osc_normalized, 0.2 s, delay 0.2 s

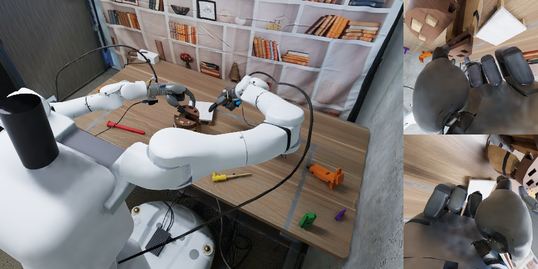R 592 -77 168, -39 37 -84, -91 -1 42, 52, tips -66 -133 233, -64 -197 232, -28 -136 138, -7 -141 132, 7 -152 120. L 524 15 184, 0 -51 -86, 100 1 -1, 41, tips -68 142 221, -69 196 222, -32 148 126, -15 158 120, 5 162 111. Camera -231 -439 965, 60 31 -73, 46 -89 0

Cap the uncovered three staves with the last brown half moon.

[0.000, 0.000, 0.000, 0.000, 0.000, 0.000, -0.15, 0.000, 0.000, 0.000, 0.000, 0.000, 0.000, 0.000, 0.000, 0.000, 0.000, 0.000, 0.000, 0.000, 0.000, 0.000, -0.001, 0.000, -0.026, 0.000, 0.000, 0.000, 1.00, 0.000, 0.000, 0.000, 0.000, 0.000, 0.000, 0.000, 0.000, 0.000, 0.000, 0.000, 0.000, 0.000, 0.000, 0.000]
